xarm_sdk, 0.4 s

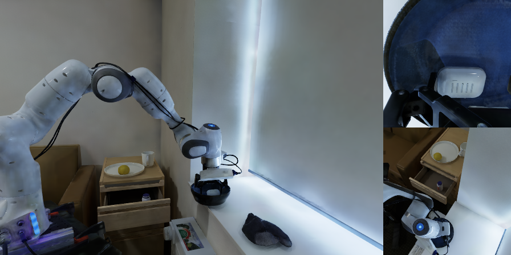R 635 -321 263, 23 13 -97, -65 76 -5, 89. Camera -203 -854 715, 78 61 -14, 62 -79 1
arm.set_servo_cartesian([634.8, -321.4, 262.8, -177.0, 14.9, -138.3])
arm.set_gripper_position(850)

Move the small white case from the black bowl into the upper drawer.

arm.set_servo_cartesian([634.4, -317.3, 256.4, -179.4, 15.0, -138.9])
arm.set_gripper_position(700)
